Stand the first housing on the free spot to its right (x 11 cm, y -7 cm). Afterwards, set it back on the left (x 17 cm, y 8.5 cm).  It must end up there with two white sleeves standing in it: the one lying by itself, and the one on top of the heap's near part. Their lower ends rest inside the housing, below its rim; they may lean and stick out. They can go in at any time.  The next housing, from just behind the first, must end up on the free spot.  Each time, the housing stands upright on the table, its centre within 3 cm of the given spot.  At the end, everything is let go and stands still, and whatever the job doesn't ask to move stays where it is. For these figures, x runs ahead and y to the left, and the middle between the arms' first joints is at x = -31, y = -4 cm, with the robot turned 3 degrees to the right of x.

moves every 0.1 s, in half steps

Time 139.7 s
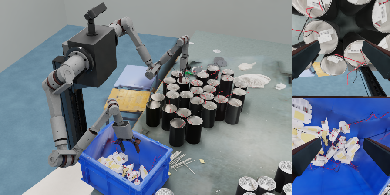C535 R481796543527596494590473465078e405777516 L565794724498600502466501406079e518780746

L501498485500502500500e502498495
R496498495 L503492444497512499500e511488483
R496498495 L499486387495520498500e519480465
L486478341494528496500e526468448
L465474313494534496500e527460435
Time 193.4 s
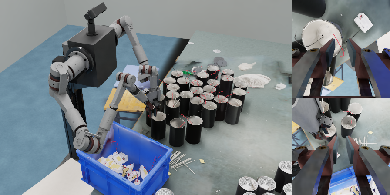C535 R507759597547581535560501420016e440747507 L510800626499600500411499454025e512764700

L500476500
L500488500
L500498500e510492503
Le510494503
hold
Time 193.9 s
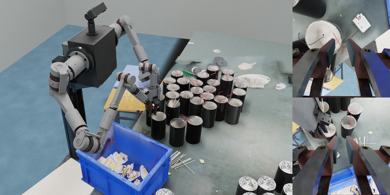C535 R507759597547581535560501420016e440747507 L510796626499600500412499453025e515761700

hold
hold
L533476537501498502500e528492524
L603416624501498504500e584474578
L652362691500500500500e620452622
L627376664498500494500e596450605
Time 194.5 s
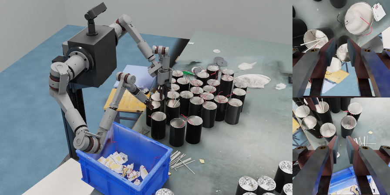C535 R507759597547581535560501420016e440747507 L530778653498600501412499453025e528757714

L557442575498498494500e542476551
L512490515
hold
hold
hold
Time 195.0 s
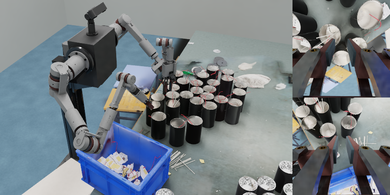C535 R507759597547581535560501420016e440747507 L535773658500600500412500453025e533753719

hold
hold
hold
hold
hold
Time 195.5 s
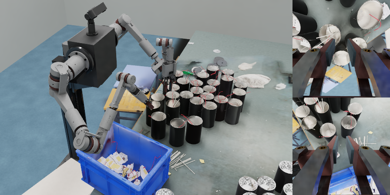C535 R507759597547581535560501420016e440747507 L535773658500600500412500453025e533753719

hold
hold
hold
hold
hold
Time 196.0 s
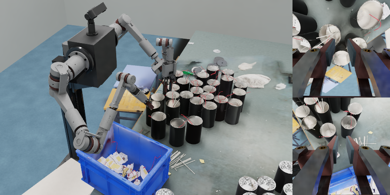C535 R507759597547581535560501420016e440747507 L535773658500600500412500453025e533753719

done
